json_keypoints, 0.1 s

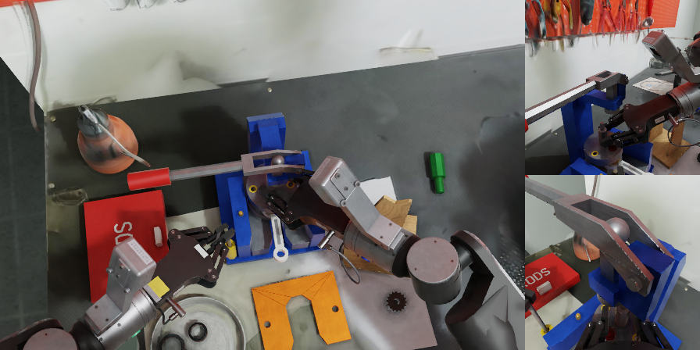R 461 -42 121, 67 64 -37, 69 -72 0, 28. L 392 39 147, 55 -79 -25, -82 -57 0, 4. Camera 170 21 918, 36 -6 -93, -15 -99 0
{"right": {"points": [380.1, -119.3, 166.2, 444.3, -25.3, 121.4, 477.1, -59.7, 121.5]}, "left": {"points": [325.8, 133.8, 177.9, 382.1, 31.6, 147.3, 402.0, 45.4, 147.3]}}

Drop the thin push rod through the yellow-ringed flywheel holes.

{"right": {"points": [361.3, -144.4, 175.9, 426.1, -49.2, 134.6, 459.3, -83.9, 134.6]}, "left": {"points": [347.8, 125.8, 207.8, 405.8, 24.4, 178.6, 422.2, 35.7, 178.8]}}
